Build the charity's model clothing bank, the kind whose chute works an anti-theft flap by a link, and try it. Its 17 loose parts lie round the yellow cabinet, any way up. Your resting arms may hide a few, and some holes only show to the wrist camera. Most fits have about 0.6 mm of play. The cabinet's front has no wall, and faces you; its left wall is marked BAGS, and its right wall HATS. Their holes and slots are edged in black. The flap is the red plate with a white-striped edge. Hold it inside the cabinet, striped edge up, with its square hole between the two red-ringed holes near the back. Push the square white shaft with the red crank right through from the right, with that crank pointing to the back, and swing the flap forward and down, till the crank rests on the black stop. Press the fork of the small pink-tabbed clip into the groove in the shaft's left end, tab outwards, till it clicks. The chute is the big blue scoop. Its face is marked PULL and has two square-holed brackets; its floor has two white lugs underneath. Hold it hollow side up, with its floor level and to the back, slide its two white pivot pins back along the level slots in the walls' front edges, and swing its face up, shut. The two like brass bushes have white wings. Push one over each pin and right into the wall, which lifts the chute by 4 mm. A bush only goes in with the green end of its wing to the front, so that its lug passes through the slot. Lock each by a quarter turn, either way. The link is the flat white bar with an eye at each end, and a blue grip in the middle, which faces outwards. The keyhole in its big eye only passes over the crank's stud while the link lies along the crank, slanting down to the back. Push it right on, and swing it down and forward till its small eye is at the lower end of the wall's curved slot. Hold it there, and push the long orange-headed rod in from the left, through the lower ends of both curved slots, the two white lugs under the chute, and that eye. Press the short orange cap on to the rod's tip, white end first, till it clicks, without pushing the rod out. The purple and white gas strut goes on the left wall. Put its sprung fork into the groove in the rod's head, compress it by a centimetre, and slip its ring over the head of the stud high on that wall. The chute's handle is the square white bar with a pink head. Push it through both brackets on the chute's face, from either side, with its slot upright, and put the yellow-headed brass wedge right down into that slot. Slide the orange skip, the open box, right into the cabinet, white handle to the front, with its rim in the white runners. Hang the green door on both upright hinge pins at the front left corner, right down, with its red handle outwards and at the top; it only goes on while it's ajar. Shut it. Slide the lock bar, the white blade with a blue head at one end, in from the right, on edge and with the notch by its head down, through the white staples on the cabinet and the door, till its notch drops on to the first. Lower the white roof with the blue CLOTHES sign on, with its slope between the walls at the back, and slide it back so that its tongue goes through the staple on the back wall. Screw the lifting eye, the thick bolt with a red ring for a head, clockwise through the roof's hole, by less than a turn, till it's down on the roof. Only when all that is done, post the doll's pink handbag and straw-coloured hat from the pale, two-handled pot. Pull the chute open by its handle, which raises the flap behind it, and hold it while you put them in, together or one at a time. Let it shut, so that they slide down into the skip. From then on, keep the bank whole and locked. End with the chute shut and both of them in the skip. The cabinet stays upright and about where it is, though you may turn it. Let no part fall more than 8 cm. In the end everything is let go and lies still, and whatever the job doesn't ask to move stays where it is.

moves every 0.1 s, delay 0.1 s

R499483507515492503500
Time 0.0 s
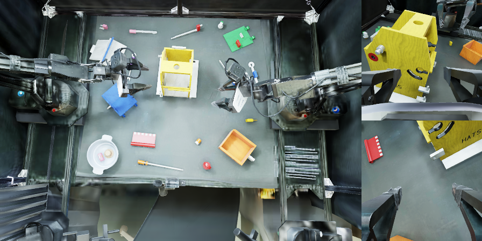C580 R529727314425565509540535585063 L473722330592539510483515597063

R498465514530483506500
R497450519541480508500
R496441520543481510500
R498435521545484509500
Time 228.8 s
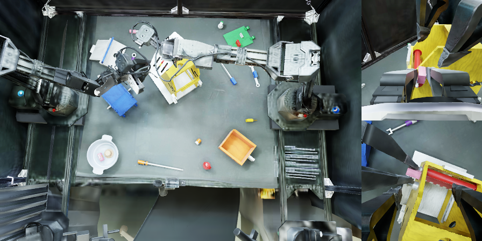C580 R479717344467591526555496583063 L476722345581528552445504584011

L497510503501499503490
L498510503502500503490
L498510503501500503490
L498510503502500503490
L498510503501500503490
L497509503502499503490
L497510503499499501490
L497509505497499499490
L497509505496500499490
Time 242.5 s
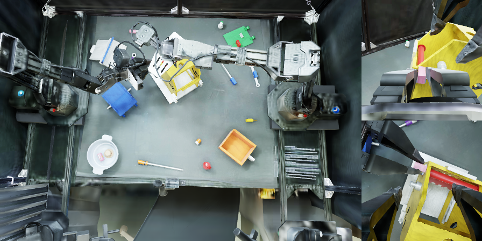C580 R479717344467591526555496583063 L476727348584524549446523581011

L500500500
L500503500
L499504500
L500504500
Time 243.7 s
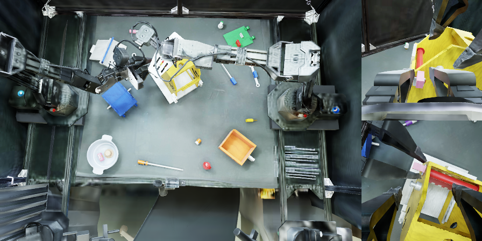C580 R479717344467591526555496583063 L476725348584523549446525580021

L498509500
L497509500
L498508500
L497508501
L498508500
L497509501
L497509501
L497509501
L498509501
L498509500
L497509500
L497509500
L497508501
L498509500
L498509501
L497509501
L498509501
L498509501
L498509501
L498509501
L497510500501500503500
L498510499
L498508501
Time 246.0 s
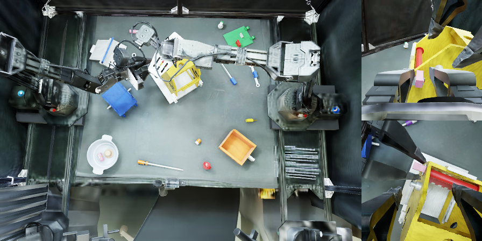C580 R479717344467591526555496583063 L477725347584524549446525581021

L497507501
L497507501
L491505497
L485504494
L483504491
L486506494
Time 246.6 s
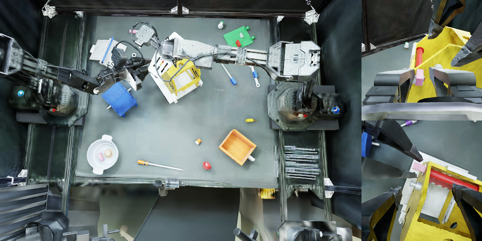C580 R479717344467591526555496583063 L475724346584523549446525580021

L488506495
L488507496
L488507496
L487507496501501503500
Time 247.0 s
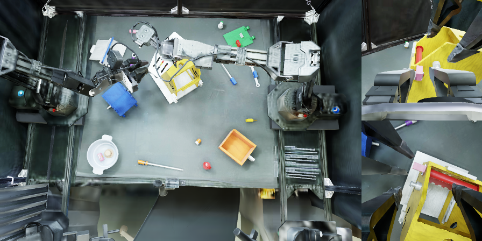C580 R479717344467591526555496583063 L472724344584523549446525580021

L487507496501500503500
L488507496501500503500
L490508496502501503500
L493508499502500503500
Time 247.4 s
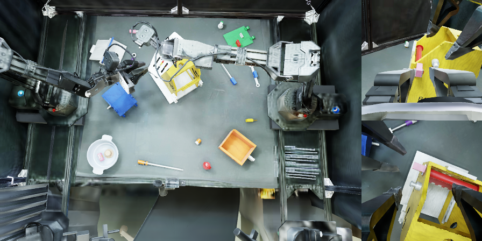C580 R479717344467591526555496583063 L469723343584523549446525580021

L494508501502500503500
L495509500501500503500
L496508501
L496509500501501503500
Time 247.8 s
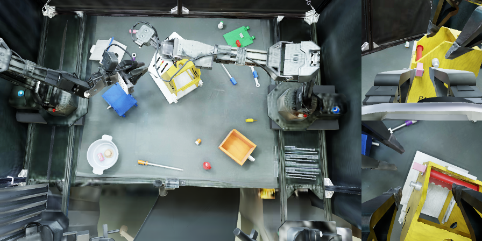C580 R479717344467591526555496583063 L469723343584523549446525580021

L496509500501501503500
L496509500501501503500
L495510501501500503500
L495509501
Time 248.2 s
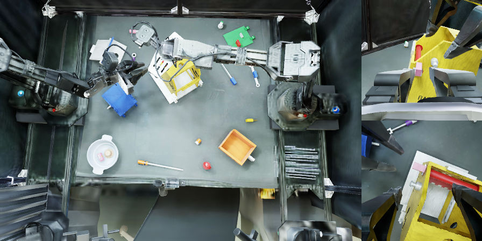C580 R479717344467591526555496583063 L469723342584523548447525581021

L495510502501499503500
L495509502
L495510501501500503500
L496509500501501503500
L496509500501501503500
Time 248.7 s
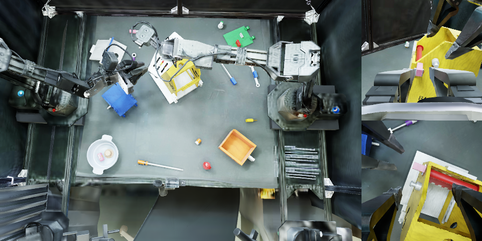C580 R479717344467591526555496583063 L469722343584523549446525580021

L496510500501500503500
L496509501
L495510502501500503500
L496509501502500503500
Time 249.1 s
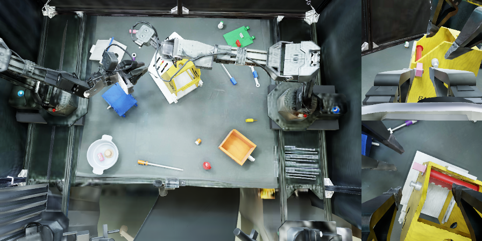C580 R479717344467591526555496583063 L469722343584523549446525581021

L496510500501500503500
L495510501501500503500
L496510500501500503500
L496511500501500503500
L496510500501500503500
L496511501501500503500
L496510500501501503500
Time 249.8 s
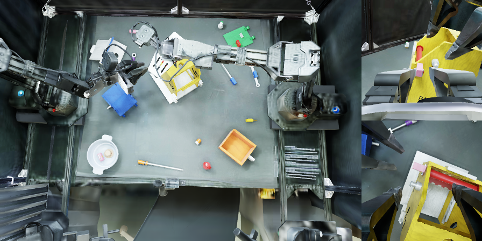C580 R479717344467591526555496583063 L469722343584523549446525580021

R499500500 L490501505507504506500
R499500499 L484491510513508509500
L481483505521517514500
L481481495525524517500
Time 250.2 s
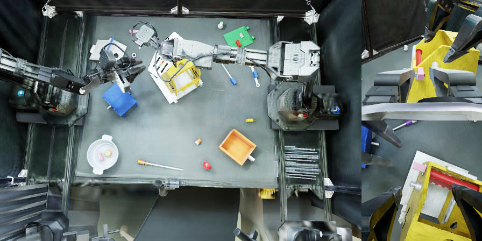C580 R479717344468591526555496583063 L467718343587522544452514587021

R497487492500496504500 L483486481524529522500
R496475485499491507500 L485492473522531525500
R493464466499481511500 L487494475515526525500
R495471469499484508500 L488498488508514520500
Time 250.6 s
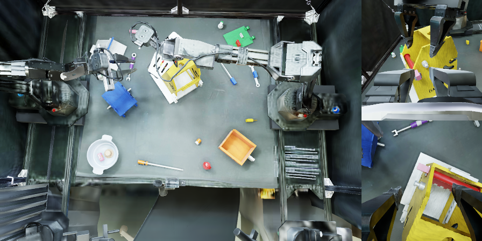C580 R478714342462590524550498587063 L461710336592533520486480597021

R494472460498480509500 L484500495508509524500
R488487452499474508500 L479488499504502528500
R482496441500467509500 L474477502498495531500
R468507446504468509500 L478465496489489526500
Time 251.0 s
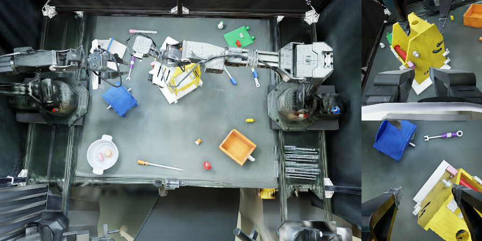C580 R474707328449585511523502597063 L454705333581557513502475597021

R458509456508471510500 L484458489482485521500
R449517476512478509500 L494465482481488514500
R445520490515484508500 L501475479483492509500
R454536499514490503500 L505489485490496505500
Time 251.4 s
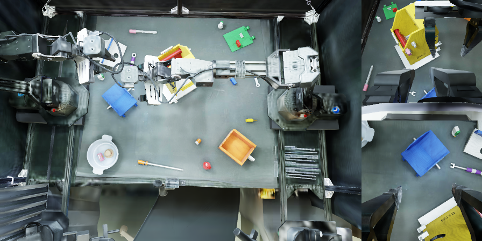C580 R459712316440580502490490599063 L448690329566574510491494599021

R463548502513493499500 L505500493495498503500
R477547501509495497500 L505506498498499503500
R485539499506496497500 L505507499499499503500
R492519498503498499500 L505506500
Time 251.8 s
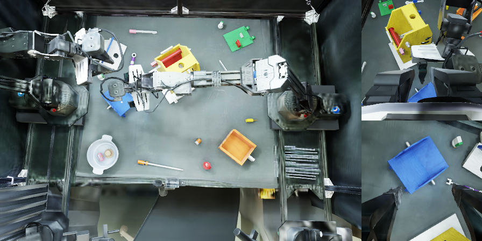C580 R448729317442581508482477596063 L448688326565576507489500599021

R495504497 L504507500
R497495495 L505506501
R497493495 L505506500
R497494495 L504507500
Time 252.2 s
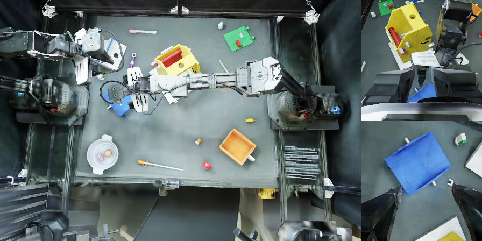C580 R447734318443581510480475595063 L448687326565576507489500599021

R497494495 L504507501
R498494494 L504507500
R498494496 L504507501
R498494496 L504507501
R498494495 L505507501
R498493495 L504507501
R498494496 L505507501
R498494496 L505507500
R498494496 L504507500
R498494496 L504507501
R498494495 L505507500
R498493495 L504507501
R498494496 L504507501
R498494495 L504507500
R498494495 L504507501
R498494496 L505506501
R498494495 L504507500
R498494495 L505507501
R498493495 L504507501
R498493495 L504507500
R499500496499505504466 L505507500
R501507496499511507466 L505507501
R504511493498516511479 L504507501
R506510490499517513500 L504507500
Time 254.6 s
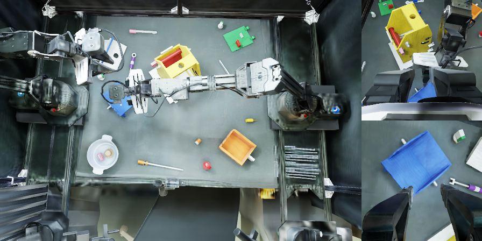C580 R447738318441579514492476597031 L448687326565576507489500599021

R506507488499517515500 L504507500
R507508488500516514500 L504507501
R507509489500515513500 L505507500
R507510490501515513500 L504507501
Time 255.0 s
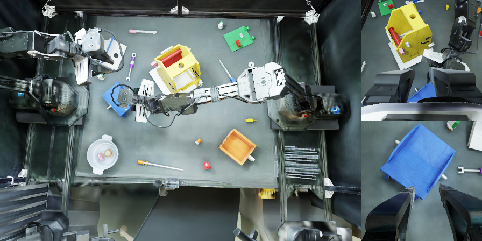C580 R449745316435570528520481596030 L448687326565576507489500599021

R507514490501517513500 L504507501
R509521489501519513500 L504507501
R511527488501522514500 L505507501
R513529489501525516500 L504507500
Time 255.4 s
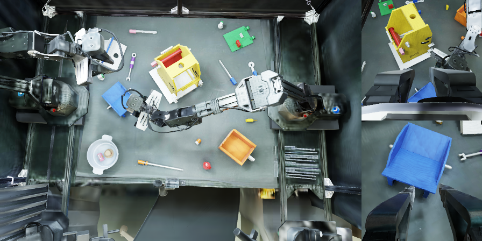C580 R452750313432560543547490588030 L448687326565576507489500599021

R511523492502524515500 L504508500
R507514493502521513500 L505508500
R502502497501512509500 L504507500
R500497497501505504500 L504507501
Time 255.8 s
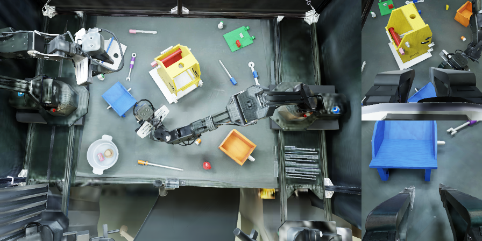C580 R456759311438549561570499571030 L448687326565576507489500599021

R498494500 L504507501
R498495499 L505507501
R499495498 L504507501
R498495498 L504507501
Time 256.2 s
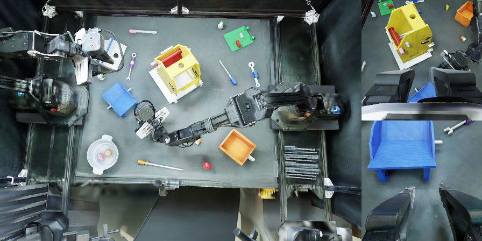C580 R456759311439548563572500569030 L448687326565576507489500599021

R498495498 L504507501
R499496498 L504507501
R499495498 L504507501
R499496499 L504506500
R499495498 L503503501
R500496498 L502502500
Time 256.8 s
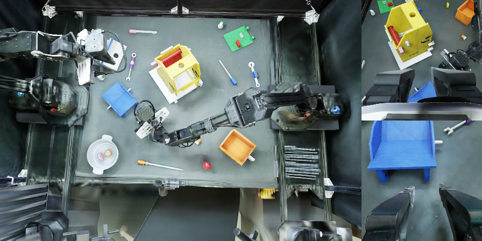C580 R456759311439548563572500569030 L449689326563577507489500599021

R499495498 L501501500
R499495499
R499495498
R499496498
R499495498
R499496498
R500497498
R499496498
R499497498
R499496498
R499496498
R500496498
R499496498
R498498501
R497499503
R495499502
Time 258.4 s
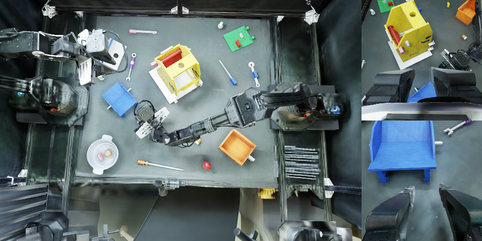C580 R455759311439548563572501569030 L450689326563577507489500599021

R495500506
R494500508
R495498507
R495499509
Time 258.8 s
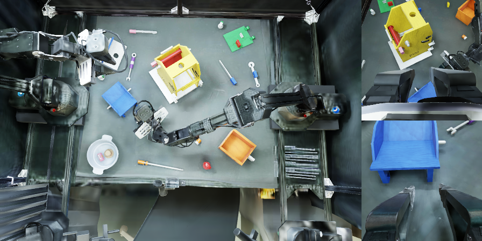C580 R454760311439548563572501569030 L450689326563577507489500599021

R494500509
R494498508
R495499510
R494499510
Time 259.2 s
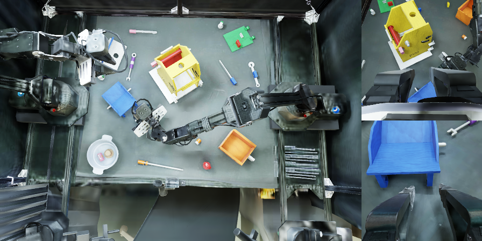C580 R453761312439548563572501569030 L450689326563577507489500599021

R495499508
R495499508
R494498509
R494499508
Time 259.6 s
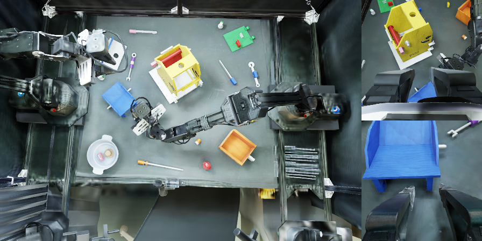C580 R451762314439548563572501569030 L450689326563577507489500599021

R494498509
R495500508
R495498508
R496498507
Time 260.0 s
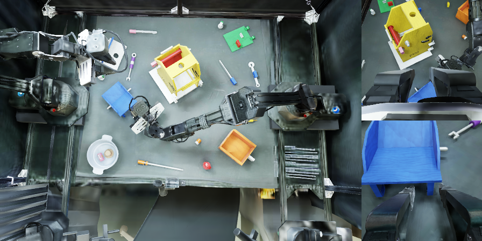C580 R450763316439548563572501569030 L450689326563577507489500599021

R498499505
R498498505
R498497505
R498496504
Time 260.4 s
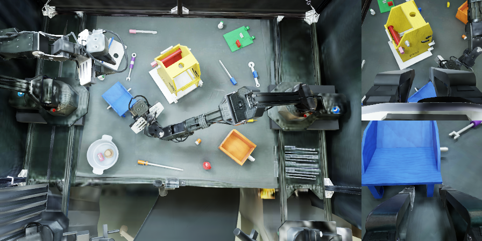C580 R450763316439548563572501569030 L450689326563577507489500599021

R498497505
R498496504
R499496504
R498496504
R498496504
R499496504
R499497504
R499496504
R499497504
R499498504
R499497504
R499497504
R499496505
R498495504
R498495504
R499496505
R499497504
R499497505
R499497504
R499497504
R498495504
R498496504
R498497504500500501471
R497496504500500502471
R498497504501500501485
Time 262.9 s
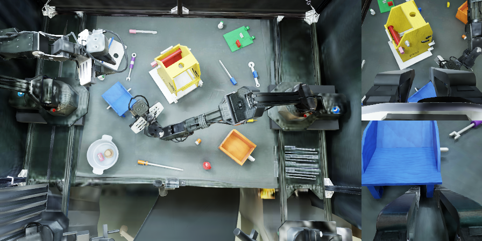C580 R449764316439548563572501570012 L450689326563577507489500599021

R498497504501501501493
R499497504501501501493
R499498503501500501493
R499497504
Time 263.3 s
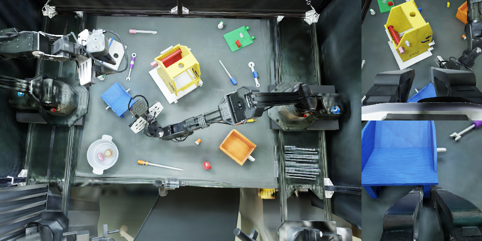C580 R449763316438547563572501570008 L450689326563577507489500599021

R500498504
R500498504
R500498503
R500498504
R501498505
R501498503
R501498504
R500497503
R500497504
R500498504
R500498504
R500497504
R500497505
R500498504
R500498503
R501498503
R501497503
R501498503
R501498502
R500498502
R501499504
R501498503
R500493501
R499488499
R499478498
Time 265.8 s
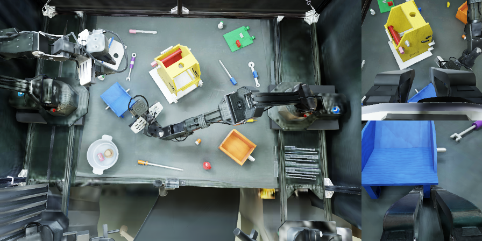C580 R449763316438547563572501570008 L450689326563577507489500599021

R499468499
R501455491
R504449483
R513446469498499502494
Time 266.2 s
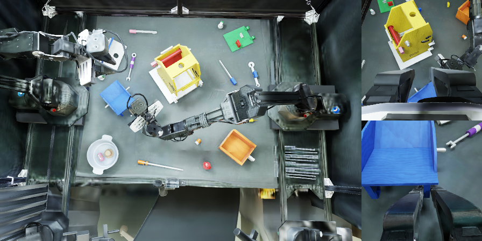C580 R450757316440548564573500569008 L450689326563577507489500599021

R520447457498498501494
R529446453497498500494
R535448453497498500494
R542451458496499500494
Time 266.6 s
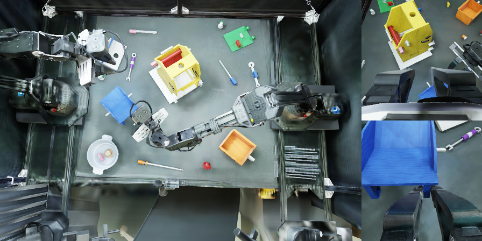C580 R457742303439549562572501570008 L450689326563577507489500599021

R546454462496499499494
R544462473497499499494
R541470479498499498493
R539475484498499498494
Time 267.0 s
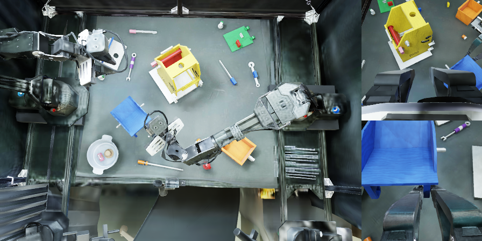C580 R471728291439553559571503570008 L450689326563577507489500599021

R529482489
R530483491498499500494
R535485493498499499494
R540482493
